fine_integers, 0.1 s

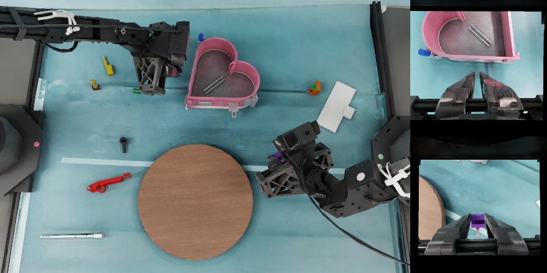R -4 -147 49, 56 26 -78, 45 -89 2, 25. L 186 74 49, 3 -56 -83, -99 10 -10, 7. Camera -184 37 815, 27 -3 -96, 2 -100 4
-362,-14748,4886,-27678,-6759,-9726,2499,18559,7401,4872,17773,-20256,6494,697

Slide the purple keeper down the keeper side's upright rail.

-329,-13531,6937,-26920,-5972,-9551,0,20627,7768,5470,18335,-20859,8459,1472
